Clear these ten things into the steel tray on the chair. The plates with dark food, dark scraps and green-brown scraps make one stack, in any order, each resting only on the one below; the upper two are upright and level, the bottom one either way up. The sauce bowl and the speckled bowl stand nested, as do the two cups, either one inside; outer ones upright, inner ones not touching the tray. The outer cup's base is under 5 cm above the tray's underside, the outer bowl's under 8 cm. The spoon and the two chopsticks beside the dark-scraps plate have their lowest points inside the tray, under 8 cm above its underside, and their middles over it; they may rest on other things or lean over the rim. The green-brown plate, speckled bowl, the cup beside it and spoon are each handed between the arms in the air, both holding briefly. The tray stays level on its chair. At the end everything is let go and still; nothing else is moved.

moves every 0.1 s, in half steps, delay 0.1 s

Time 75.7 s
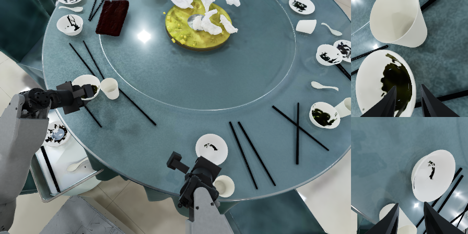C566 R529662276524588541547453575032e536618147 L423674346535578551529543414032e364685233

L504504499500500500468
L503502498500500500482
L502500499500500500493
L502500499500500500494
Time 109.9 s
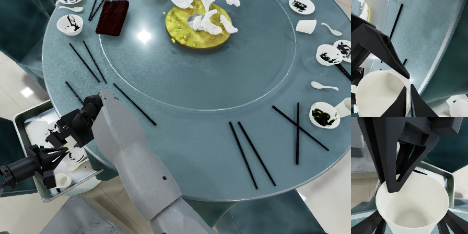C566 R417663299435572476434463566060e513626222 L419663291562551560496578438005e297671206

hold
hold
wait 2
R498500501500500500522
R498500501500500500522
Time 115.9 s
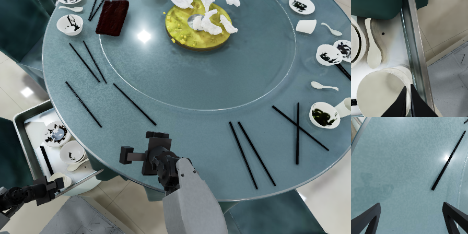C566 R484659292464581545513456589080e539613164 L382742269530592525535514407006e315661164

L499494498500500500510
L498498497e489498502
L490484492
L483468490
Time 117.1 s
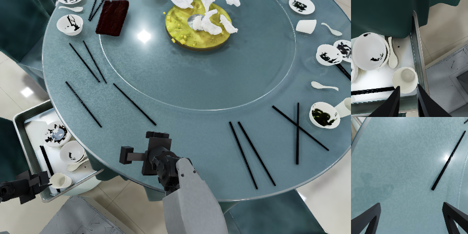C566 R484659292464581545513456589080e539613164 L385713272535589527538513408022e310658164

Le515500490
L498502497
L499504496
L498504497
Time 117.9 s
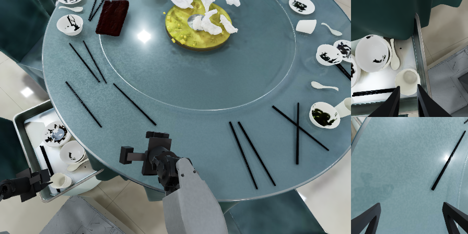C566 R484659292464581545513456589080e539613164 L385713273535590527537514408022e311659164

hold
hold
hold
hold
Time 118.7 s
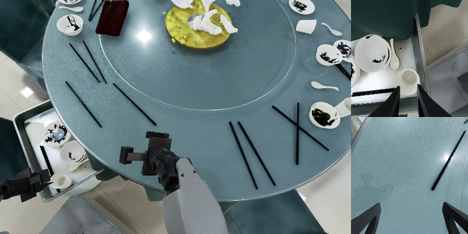C566 R484659292464581545513456589080e539613164 L385713272535590527537513408022e311659164

done
